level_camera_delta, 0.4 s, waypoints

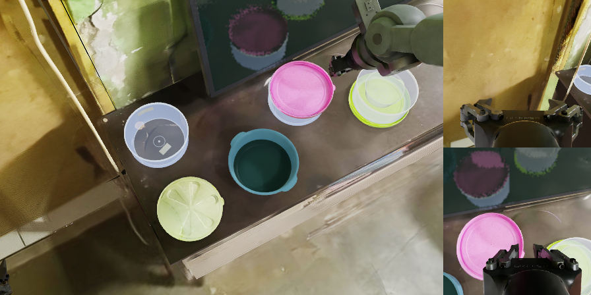R 256 974 584, -10 94 33, 95 0 31, 25. L -419 865 141, -16 58 80, 98 0 19, 102. Camera 1093, 0 92 38, 100 0 0

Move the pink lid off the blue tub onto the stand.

R495500502499504501501
